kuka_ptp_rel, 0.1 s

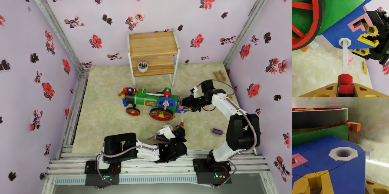R joints 4 93 63 -45 -41 20, 318 -174 115, 15 67 -72, -12 -71 -69, 29. L joints -86 113 55 37 -61 -73, 185 -129 124, 91 -37 -19, -8 -60 79, 14. Camera -129 44 961, 53 1 -85, -1 -100 -2

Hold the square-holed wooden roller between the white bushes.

R: PTP_REL {A1 -0.40, A2 0.13, A3 -0.07, A4 -0.13, A5 -0.10, A6 -0.36}
R: GRIP(41.7)
L: PTP_REL {A1 -0.20, A2 0.17, A3 -0.16, A4 0.12, A5 -0.02, A6 0.04}
L: GRIP(0.0)
